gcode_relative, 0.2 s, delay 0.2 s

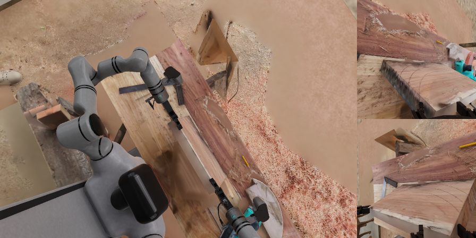R 269 -159 224, -3 64 -77, -3 -77 -64, 64. L 261 146 209, 3 -71 -70, 9 -70 71, 64. Camera 216 41 1247, 6 11 -99, 87 -49 0

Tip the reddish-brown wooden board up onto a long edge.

T1 G91 G1 X7.0 Y0.2 Z3.8 A0.0 B2.2 C-0.1 S64.2
T2 G91 G1 X5.9 Y0.5 Z2.8 A0.1 B2.0 C0.3 S64.2
